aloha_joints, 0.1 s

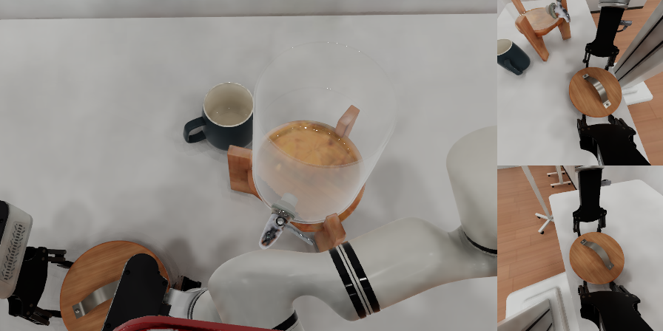R joints 64 119 -161 -92 35 60 43, 191 96 40, 14 35 -93, 93 -37 1, 59. L joints -33 -63 157 81 66 43 -84, 237 252 40, -6 -38 -92, -98 19 -2, 59. Camera 104 -4 770, 38 -3 -93, -8 -100 0
[-0.573, -1.100, 2.739, 1.421, 1.146, 0.747, -1.461, 1.00, 1.121, 2.074, -2.807, -1.598, 0.610, 1.055, 0.751, 1.00]

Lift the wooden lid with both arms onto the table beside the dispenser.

[-0.574, -1.116, 2.732, 1.423, 1.125, 0.768, -1.454, 1.00, 1.122, 2.083, -2.795, -1.595, 0.585, 1.028, 0.752, 1.00]
